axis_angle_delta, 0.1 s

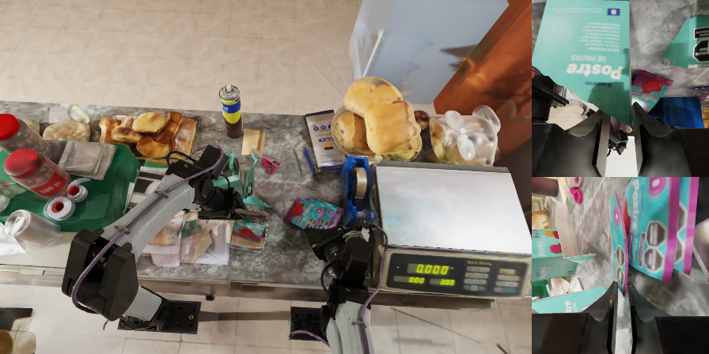R 242 -175 52, 84 26 -47, -29 -52 -81, 9. L 264 27 108, -3 -33 -94, 100 -8 0, 22. Camera 7 -45 894, 43 1 -90, 5 -100 1

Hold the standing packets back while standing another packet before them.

right position: -0.2 0.1 0.7; rotation: -0.34 0.84 -0.42 2.3; gripper: 0.0
left position: 0.0 0.0 0.0; rotation: -0.37 -0.93 -0.05 0.1; gripper: 2.1
